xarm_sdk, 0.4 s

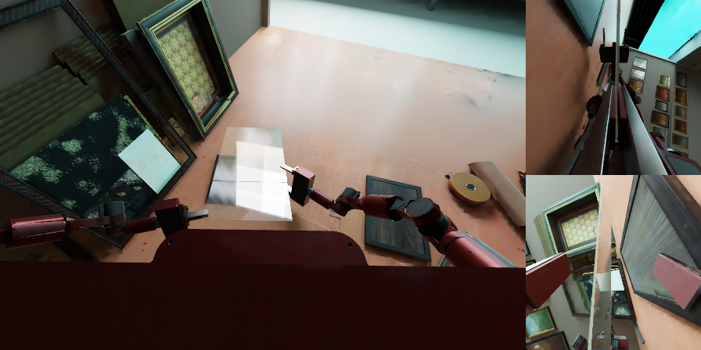R 643 -95 104, 67 71 -18, -28 2 -96, 92. L 413 204 186, 27 -96 -9, 29 -1 96, 2. Base. Camera 95 0 907, 56 -1 -83, 1 -100 1
right.set_servo_cartesian([642.6, -95.4, 103.9, -100.9, 12.5, -45.7])
right.set_gripper_position(846)
left.set_servo_cartesian([413.1, 203.9, 185.6, 95.6, 16.2, 17.2])
left.set_gripper_position(17)
base.move(0.0, 0.0, 0.0)

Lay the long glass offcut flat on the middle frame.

right.set_servo_cartesian([649.0, -88.7, 102.3, -101.0, 12.5, -45.7])
left.set_servo_cartesian([413.1, 203.9, 185.6, 95.6, 16.4, 17.2])
left.set_gripper_position(0)
